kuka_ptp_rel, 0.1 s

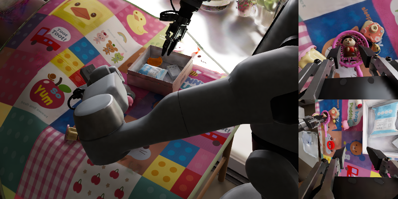R joints 42 28 -97 95 138 -41 9, 490 -207 181, 17 50 -85, 5 -86 -50, 50. L joints -7 -58 69 -79 -102 29 -33, 618 96 37, 47 -17 -87, -34 -94 0, 42. Camera -70 773 959, 41 -63 -66, -84 -54 0

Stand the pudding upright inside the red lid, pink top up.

R: GRIP(51.2)
L: PTP_REL {A1 -0.03, A2 -0.09, A3 0.01, A4 0.12, A5 -0.10, A6 0.13, A7 0.09}
L: GRIP(42.8)
